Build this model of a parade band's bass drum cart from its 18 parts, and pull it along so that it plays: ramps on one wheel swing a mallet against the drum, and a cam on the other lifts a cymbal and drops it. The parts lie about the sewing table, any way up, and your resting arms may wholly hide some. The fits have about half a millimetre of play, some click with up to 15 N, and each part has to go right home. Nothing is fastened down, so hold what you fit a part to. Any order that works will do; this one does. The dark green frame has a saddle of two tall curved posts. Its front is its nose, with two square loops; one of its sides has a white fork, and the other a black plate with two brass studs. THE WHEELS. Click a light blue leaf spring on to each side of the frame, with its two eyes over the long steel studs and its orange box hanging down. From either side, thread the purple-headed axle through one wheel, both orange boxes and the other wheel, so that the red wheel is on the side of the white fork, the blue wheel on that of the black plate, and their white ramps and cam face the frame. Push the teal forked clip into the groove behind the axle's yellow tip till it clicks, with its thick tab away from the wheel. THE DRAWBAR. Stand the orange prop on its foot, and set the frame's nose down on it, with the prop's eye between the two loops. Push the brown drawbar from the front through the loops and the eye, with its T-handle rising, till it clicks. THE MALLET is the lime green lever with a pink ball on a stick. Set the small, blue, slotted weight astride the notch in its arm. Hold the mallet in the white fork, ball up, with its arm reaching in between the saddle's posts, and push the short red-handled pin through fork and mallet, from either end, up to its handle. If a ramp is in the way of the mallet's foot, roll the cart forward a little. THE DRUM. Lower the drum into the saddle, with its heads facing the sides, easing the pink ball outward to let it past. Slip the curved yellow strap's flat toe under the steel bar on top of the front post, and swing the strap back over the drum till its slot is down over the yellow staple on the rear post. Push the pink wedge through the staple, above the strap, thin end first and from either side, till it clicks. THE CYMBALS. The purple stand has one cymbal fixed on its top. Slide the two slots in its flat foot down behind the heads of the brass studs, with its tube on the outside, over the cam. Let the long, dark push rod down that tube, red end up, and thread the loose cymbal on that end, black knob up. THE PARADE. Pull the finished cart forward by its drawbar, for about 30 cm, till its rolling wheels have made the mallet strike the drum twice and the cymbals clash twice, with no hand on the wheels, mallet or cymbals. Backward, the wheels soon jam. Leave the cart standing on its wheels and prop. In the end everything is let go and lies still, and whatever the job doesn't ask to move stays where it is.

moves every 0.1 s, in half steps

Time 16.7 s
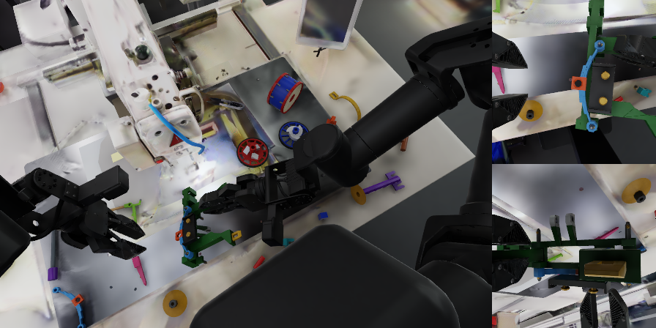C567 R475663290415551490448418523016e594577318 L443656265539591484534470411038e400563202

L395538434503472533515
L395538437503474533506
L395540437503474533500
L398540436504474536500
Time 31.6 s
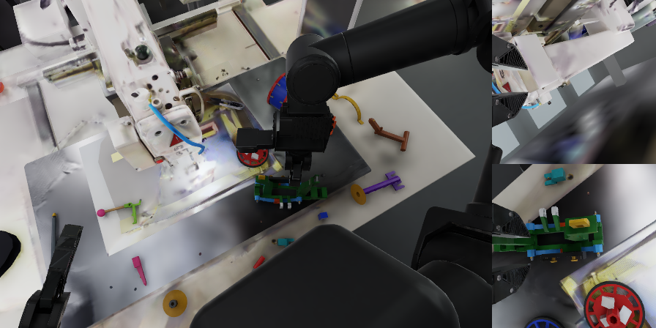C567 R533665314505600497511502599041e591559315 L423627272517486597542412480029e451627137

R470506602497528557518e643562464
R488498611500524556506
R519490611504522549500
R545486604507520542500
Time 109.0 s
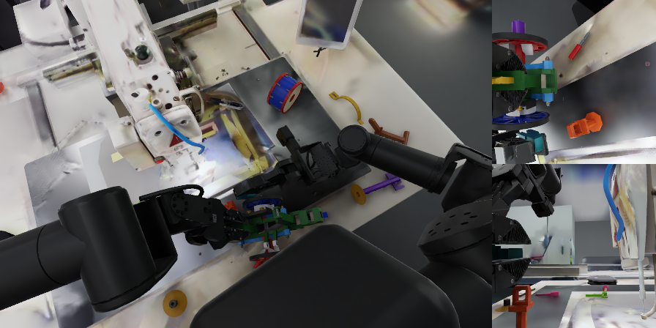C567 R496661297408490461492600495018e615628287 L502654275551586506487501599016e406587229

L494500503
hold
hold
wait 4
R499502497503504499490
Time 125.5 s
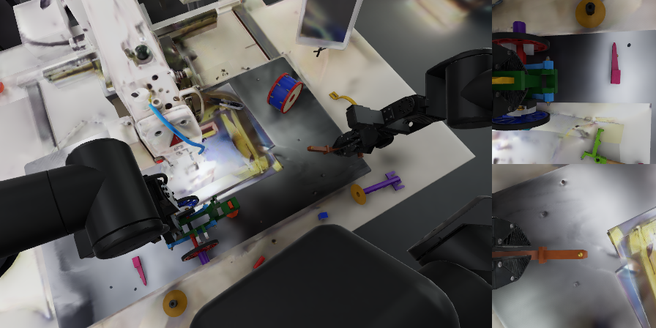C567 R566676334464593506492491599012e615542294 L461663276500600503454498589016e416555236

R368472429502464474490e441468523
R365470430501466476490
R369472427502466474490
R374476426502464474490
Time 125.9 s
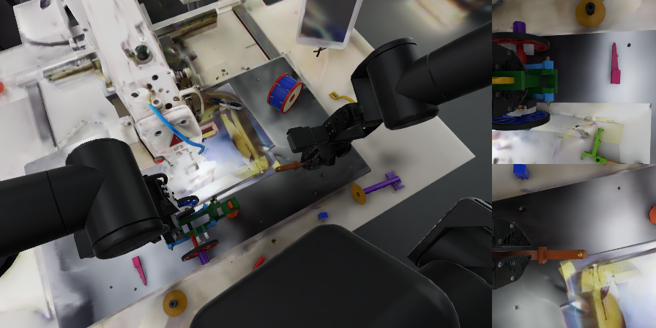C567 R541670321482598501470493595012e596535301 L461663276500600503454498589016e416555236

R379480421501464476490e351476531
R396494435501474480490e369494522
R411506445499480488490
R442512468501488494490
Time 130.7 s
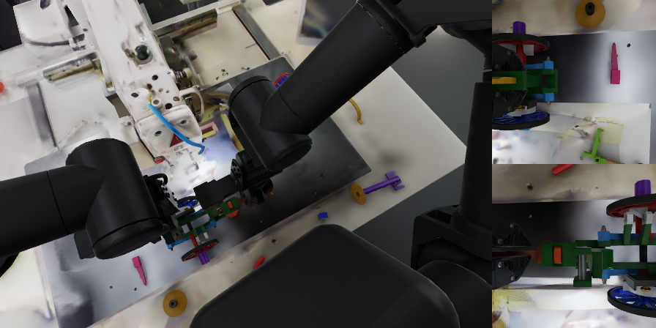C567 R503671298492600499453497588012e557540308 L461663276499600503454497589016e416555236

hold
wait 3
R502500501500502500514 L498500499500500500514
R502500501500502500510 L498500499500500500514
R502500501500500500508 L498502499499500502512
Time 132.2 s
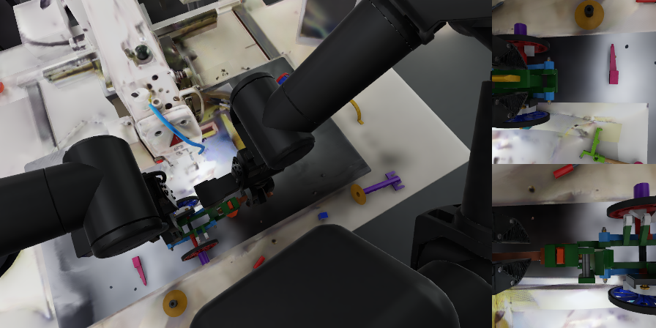C567 R504668298492600499454497589021e560538307 L461660276499600501454498589029e416553235

R503436506 L502432501
R514420521502504501500 L496418503
R526412532501506503500e582464477 L494412503
R545426553503508504500e605482485 L472412497504504502500
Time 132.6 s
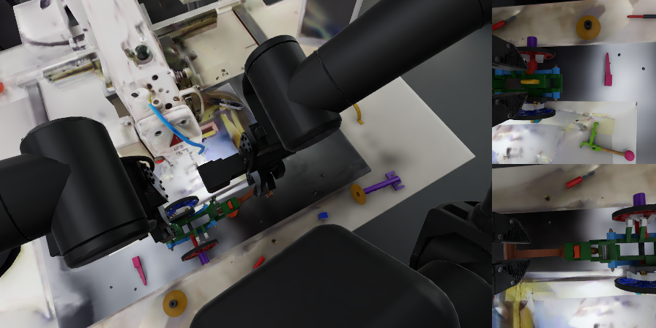C567 R509653302492600498456498590021e573531303 L460645275499600501454499589029e416545228

R561444565503510504500 L448414491505506503500
R580472576501512503500 L418436471505506503508
R585488583500512504500 L400458457504508502508e455500370
R587498579499512502500 L398500463501508503506e459520388
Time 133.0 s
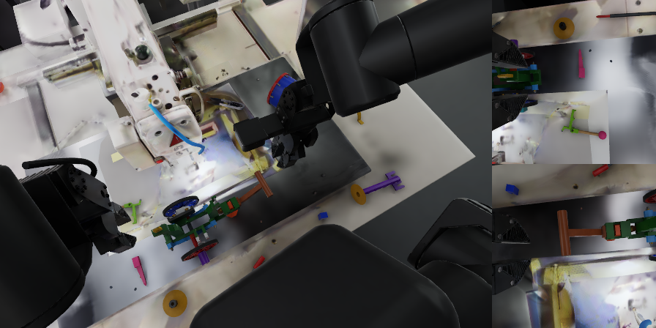C567 R523648316491600499461497592021e593534302 L445634270498600503458497591034e409543210

R585500576499512502500 L400526480503508504500
R561498556499508502500 L419562512499506502500
R541498539501506503500 L435582543499506502500
R517496520 L441598562496506503500
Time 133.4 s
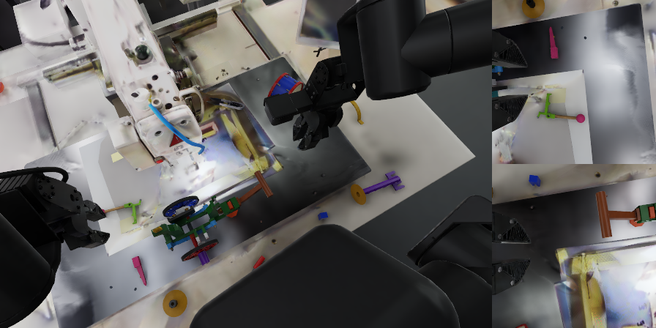C567 R536648328490599500466497594021e607540299 L426646276495600506465493593036e404551204

R505498507 L444602565497506501500
R498498504 L444602568499506502500
L446602564499506502500
L460592551497506501500
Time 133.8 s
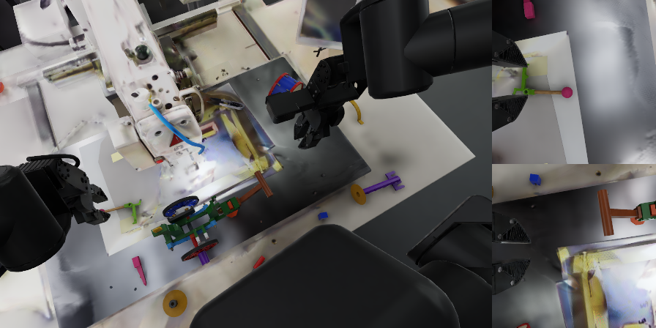C567 R537648328490599500466497594021e608540299 L415665290494600506469492595036e404559216

L470584536
L484560519
L493540505
L501516503
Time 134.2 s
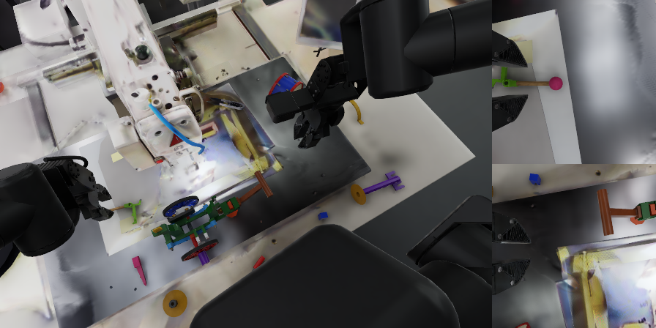C567 R537648328489599500466497594021e608540299 L412676293495600505470494595036e405565222

L502504501
hold
hold
L500506504502502501488
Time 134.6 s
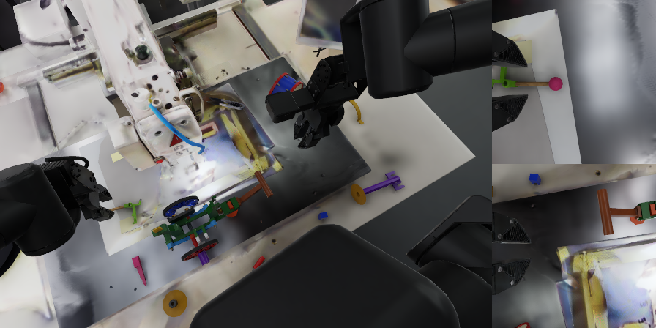C567 R537648328489599500466497594021e608540299 L412676294494600505470493595035e405566223

L502512505502502501488
L503526504500502500491
L501534507
L501538507501500498500
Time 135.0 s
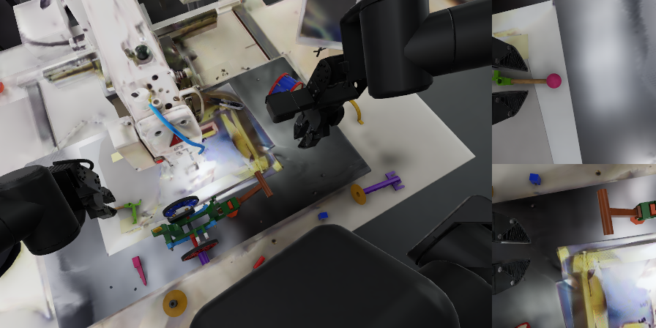C567 R537648328490599500466497594021e608540299 L412681295494600506470493595026e405568225

L502536505
L501530503
L501526503
L501518503
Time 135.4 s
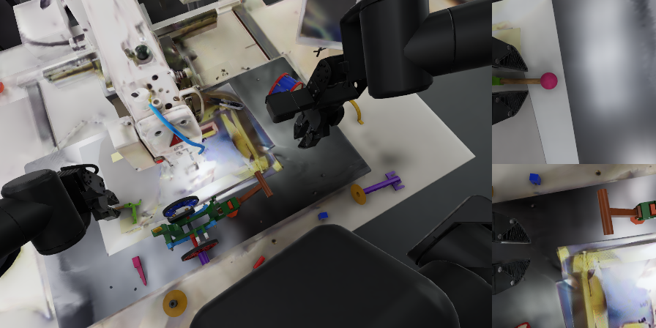C567 R537648328490599500466497594021e608540299 L412687295495600506470493595026e405572226

L503514504
L503506504
L503502504
L501498503502502501474
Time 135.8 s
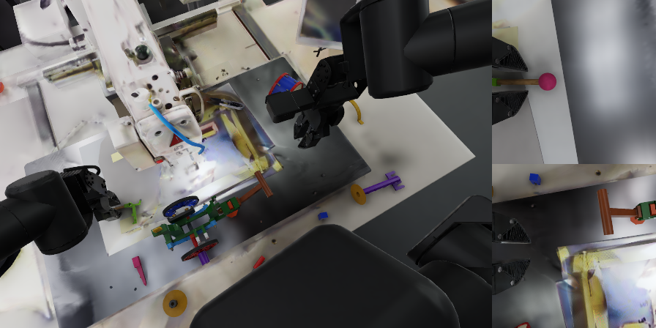C567 R537648328490599500466497594021e608540299 L412689295495600506470493595021e405573227

L501498503502502501474
L502498501500500500483
L499498502500500500494
L499498502500500500494
L502500501500500500494
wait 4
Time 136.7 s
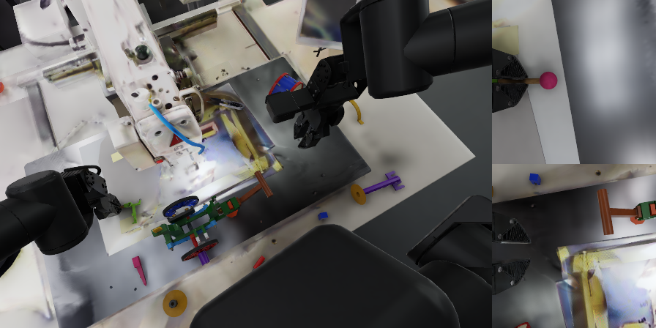C567 R537648328490599500466497594021e608540299 L412689295495600506471492595006e405573227

R506508492497490501530
R511514483497480501530
R524532463493462501522
R530542450492446503508
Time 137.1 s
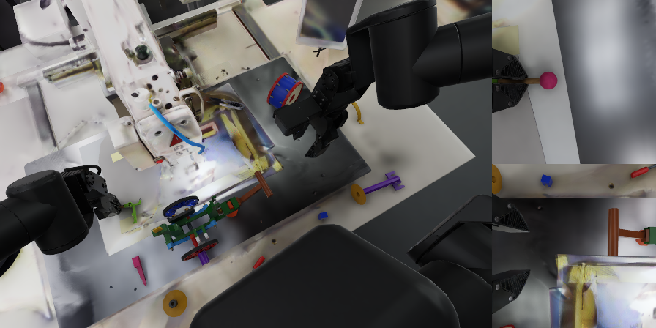C567 R539652325489599496446498584049e613543297 L412689295495600506471492595006e405573227

R539552439489440503500
R539554437487436502500
R543554439488434501500
R544554442490436502500e521536504
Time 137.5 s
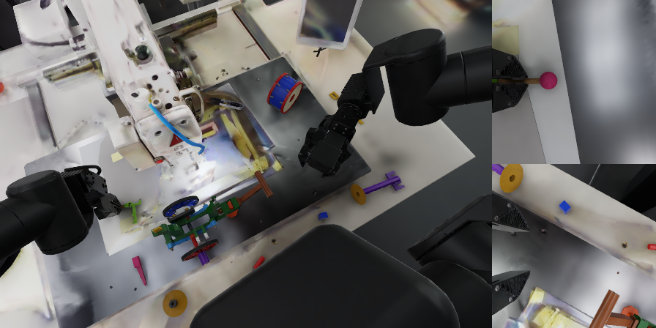C567 R545661314492599486416501554050e619549296 L412689295495600506471492595006e405573227

R542554441490436502500e515542510
R539556439487436502500
R539556442488436501500
R538556443490438502500
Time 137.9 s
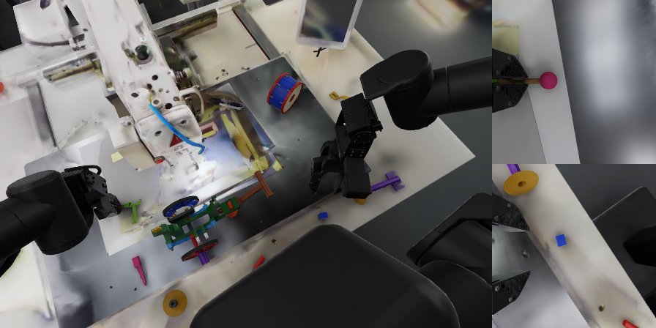C567 R555672302501598478400501502050e619557300 L412689295495600506471492595006e405573227

R528556451490454502500
R519556458493468501500
R510544472496484500500
R507530479496494498500
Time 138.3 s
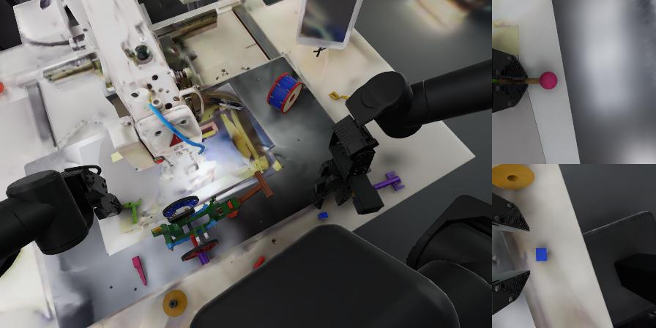C567 R558682295505597475402500481050e616561304 L412689295495600506471492595006e405573227

R502516492
R500506496
hold
hold
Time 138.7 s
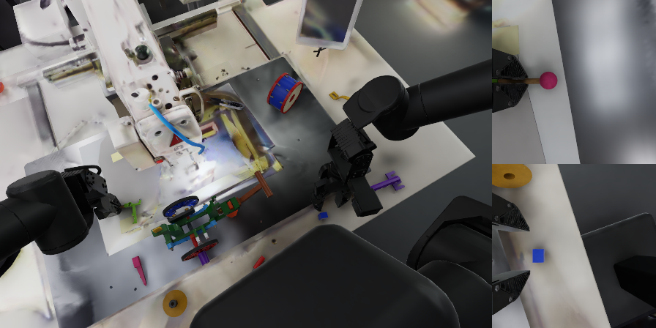C567 R558683295506597475402501481050e615562305 L412689295495600506471492595006e405573227

hold
R499506497502502501488
R500512496504502500489
R500524487505502498491
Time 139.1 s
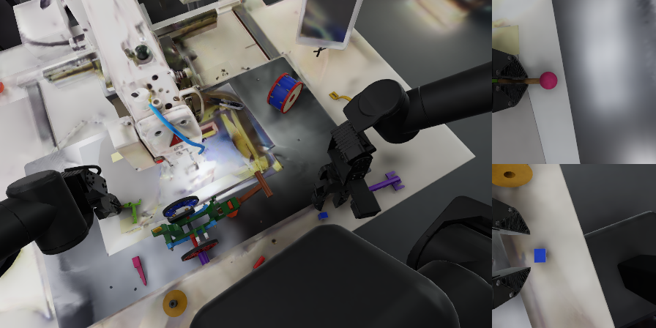C567 R558684295505597477402501482042e616563305 L412689295495600506471492595006e405573227

R500532482508500497500
R502532479
R501530480
R502530488
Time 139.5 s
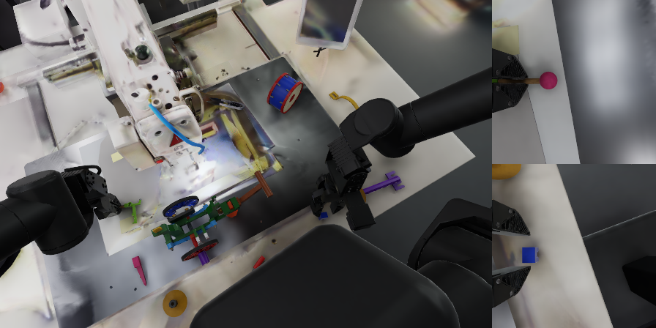C567 R558691292506598481402502482039e614566307 L412689295495600506471492595006e405573227

R503528490
R504520493
R503514495
R501506498
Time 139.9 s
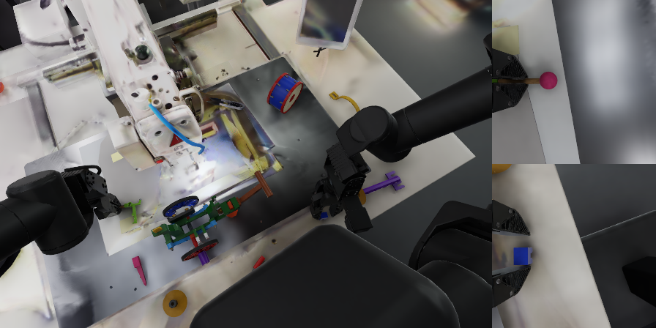C567 R558695291506598480402503482039e612568309 L412689295495600506471492595006e405573227

hold
R500500500503500499461
R500500500503500499461
R500500496500500500472
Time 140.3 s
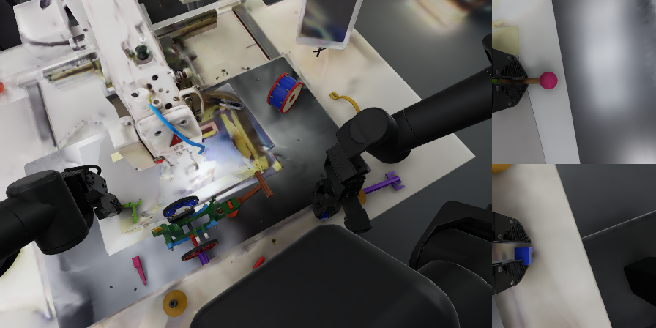C567 R558695291506598481402503482020e613568309 L412689295495600506471492595006e405573227

R501500498500500500481
R500500500500500500481
R500500500500500500481
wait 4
R500488500 L500488500
R500476500 L500476500
R486450502501502503490 L506452492501494494494
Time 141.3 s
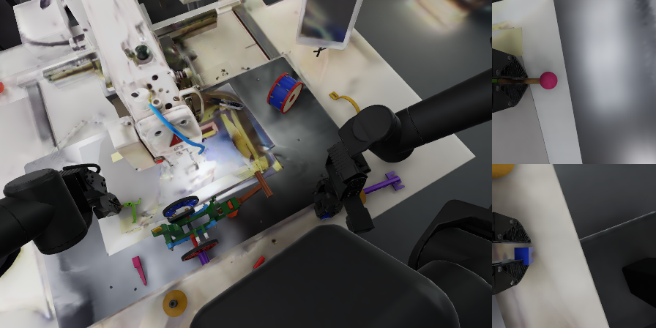C567 R559693291507598481402503482020e614567308 L412687295495600506471492595006e405572227

R473430504 L512434481501486485494
R444412507506504505490 L527424465502472470494
R424402512510506507490 L541424451502460461494
R409396511511506510490 L547426439501452455494
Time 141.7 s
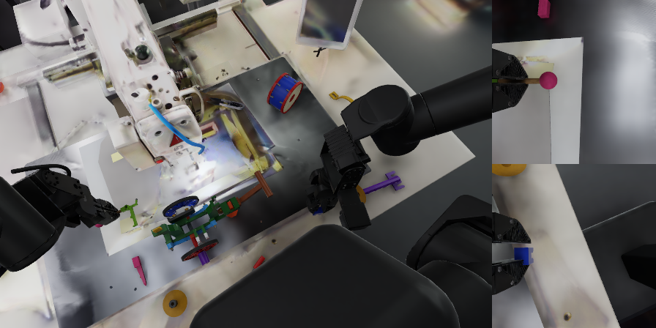C567 R547674291503598483401501487020e616560304 L420672286517598507448503586006e401568210

R405396514512506511490 L553426437501448455494
R403398513512506511490 L551426436497444458494
R404398511512506511490 L553424437493444461494
R404396511513506509490 L550424438490444463494
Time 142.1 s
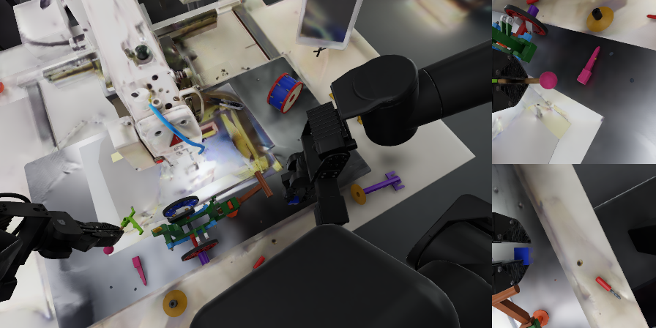C567 R529654293495599489400495494020e609550304 L432658271542590515423527557006e398570190

R404396511511506508490 L551426436486442466494
R403396513511504508490 L549426435481442467494
R402396515513506509490 L549426435475444469494
R406400512513506509490 L547430443470444471494
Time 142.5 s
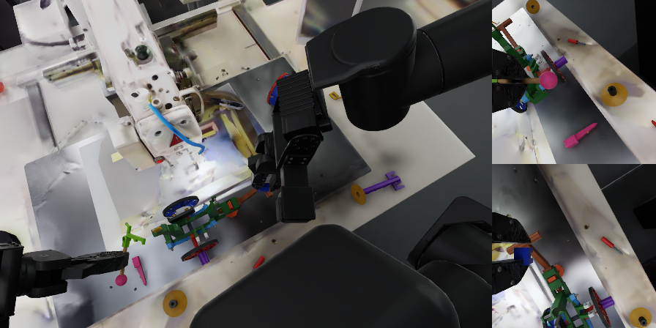C567 R512636294490599495400490499020e600539303 L442645259554582520416550522006e399574177

R409404511513506509490e448456487 L550434447466444471494
R426438511510506507490e454472494 L564444459458444467494e511540454
R442472508505502507490 L577450473450444465494e513544457
R470504505 L592468496439444461494e503526486
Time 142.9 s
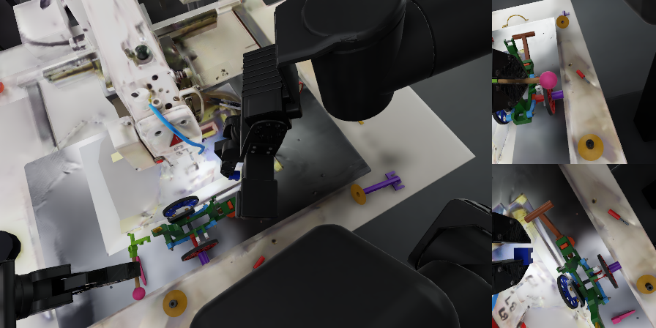C567 R497623296485599502401485501020e590532301 L455633254562575522429566475006e401579171

R487516504 L605482514434448459494e496508512
R497514501 L607500529435462460494
R500506500 L603506536442472463494
L597504544444476464494
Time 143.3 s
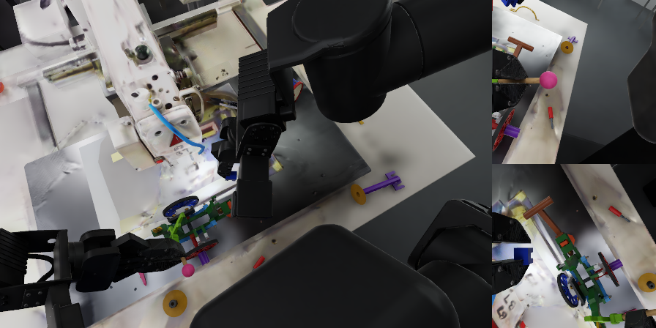C567 R496625297484599502401484501020e589532302 L474631260576564512458562434006e399577178

L596502545443480462494
L580496555443484459494e494506616
L567490562443488457494e501528611
L551478571452490455494
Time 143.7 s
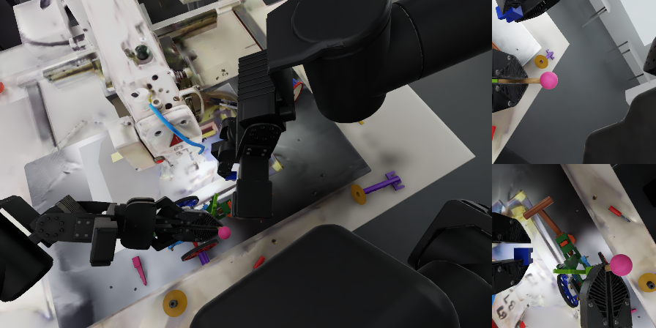C567 R496625297484599502401484501020e588532302 L493627273593536500487535407006e398578202

L538472574456492455494
L520480558467494467494
L511488540478498477494
L503494520490498488494
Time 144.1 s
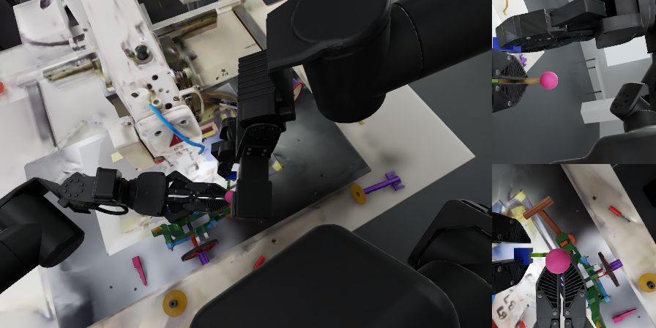C567 R496625297484599502401484501020e588532302 L497622283599514498495517402006e400583215

L501500507
hold
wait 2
R499504502500500496490
R499506502499500493490
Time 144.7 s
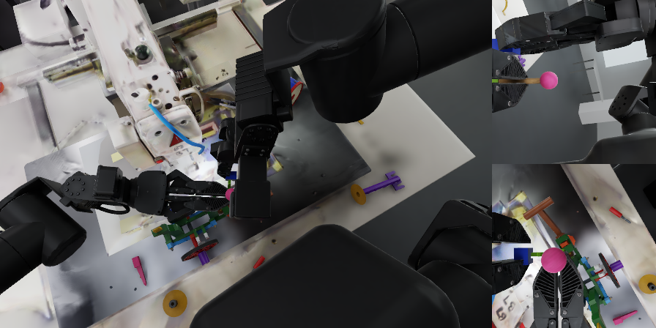C567 R496626297486599502401486502020e587532302 L497622284599513498496516401006e400583216

R500506500
R498506499
R498508499
R497512501
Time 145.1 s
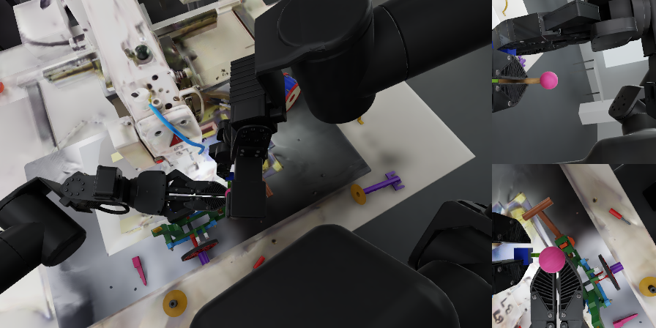C567 R495627297487599502401487501020e585532303 L497622284599514498496517401006e400583216

R498514504
R499516502
R499514502
R499514502
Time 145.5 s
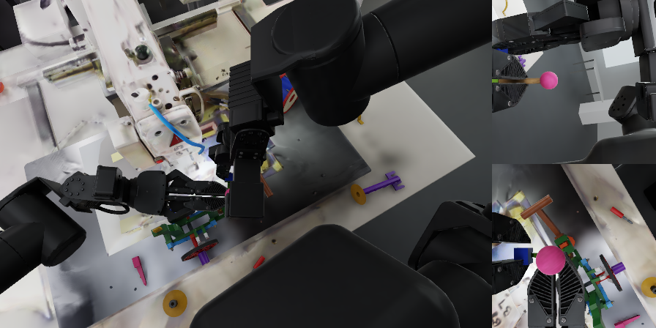C567 R495630298487599502401487502020e584533304 L497622284599514498496517401006e400583216

R499514502
R499516502
R500510500
R501504498
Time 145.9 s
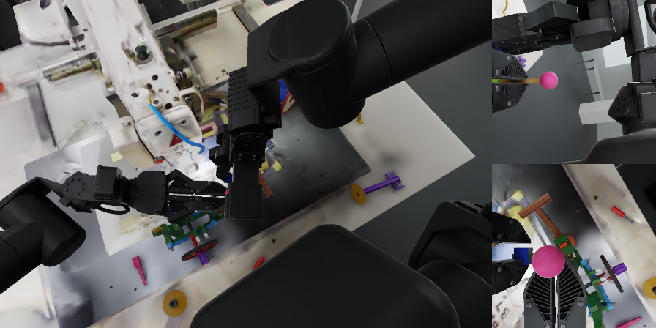C567 R494632298487599502401487502020e583533304 L497622284599514498496517401006e400583216

hold
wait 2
R500500500498500499514
R500500500498500499512
R500500500500500500510
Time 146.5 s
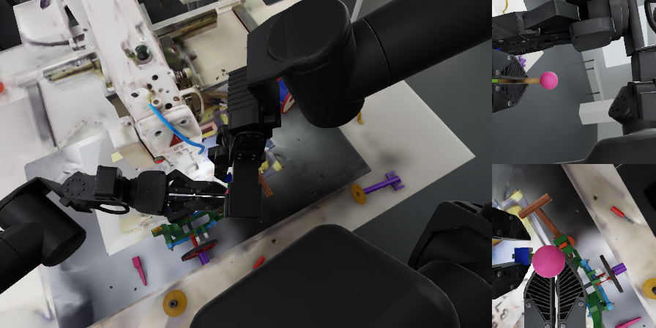C567 R494633298488599501401488502029e583534304 L497622284599514498496516401006e400583216

hold
hold
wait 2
R502488501
R503476499
